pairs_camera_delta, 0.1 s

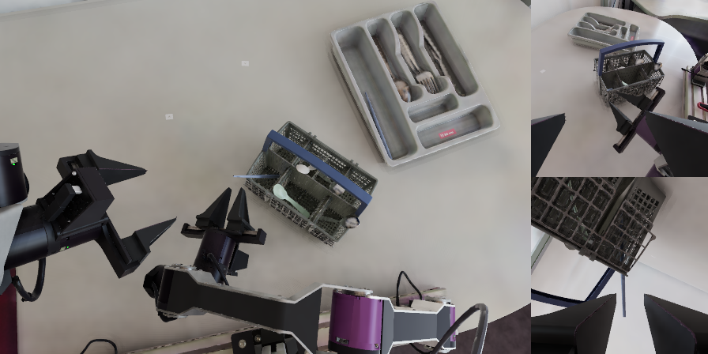R -57 31 633, 24 -85 46, -88 1 48, 29. L -157 29 476, 59 -21 78, 57 79 -22, 87. Camera 761, 0 -26 -97

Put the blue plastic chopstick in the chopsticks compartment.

R: position x=+12 y=-22 z=+9 rotation rx=+0.2 ry=-0.4 rz=+1.4 grip=-1 | L: position x=+0 y=+0 z=+0 rotation rx=+0.0 ry=+0.0 rz=-0.1
